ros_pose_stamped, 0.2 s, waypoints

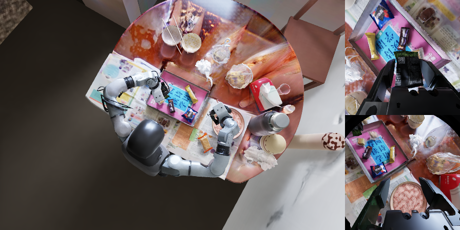R 349 -176 194, 36 51 -78, 89 -44 12, 63. L 276 112 96, -6 -45 -89, -79 57 -23, 51. Camera 87 -80 1320, 10 7 -99, 56 -83 0
right_pose: {position: {x: 0.3491, y: -0.1757, z: 0.1938}, orientation: {x: -0.792, y: -0.513, z: -0.308, w: 0.122}}
right_gripper: {position: 0.0626}
left_pose: {position: {x: 0.2763, y: 0.1122, z: 0.0962}, orientation: {x: 0.421, y: -0.877, z: 0.194, w: 0.125}}
left_gripper: {position: 0.0514}

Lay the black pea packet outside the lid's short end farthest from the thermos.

right_pose: {position: {x: 0.3490, y: -0.1755, z: 0.1937}, orientation: {x: -0.791, y: -0.514, z: -0.308, w: 0.122}}
right_gripper: {position: 0.0633}
left_pose: {position: {x: 0.3170, y: 0.1881, z: 0.0896}, orientation: {x: 0.670, y: -0.690, z: 0.243, w: 0.128}}
left_gripper: {position: 0.0469}
